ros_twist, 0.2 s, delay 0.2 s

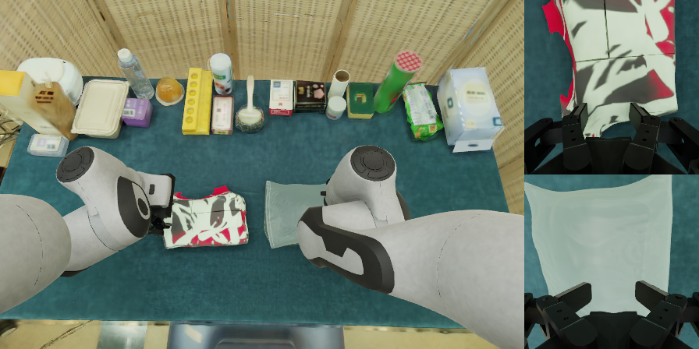R 435 -190 60, -1 -1 -100, -100 0 1, 55. L 433 223 48, 0 -20 -98, -100 -1 0, 48. Camera 231 -11 852, 36 -1 -93, 2 -100 1

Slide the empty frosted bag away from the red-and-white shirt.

right_twist: {linear: {x: 0.000, y: 0.002, z: 0.000}, angular: {x: 0.00, y: 0.00, z: 0.00}}
right_gripper: {position: 0.055}
left_twist: {linear: {x: -0.002, y: -0.001, z: 0.011}, angular: {x: -0.01, y: -0.01, z: 0.00}}
left_gripper: {position: 0.049}
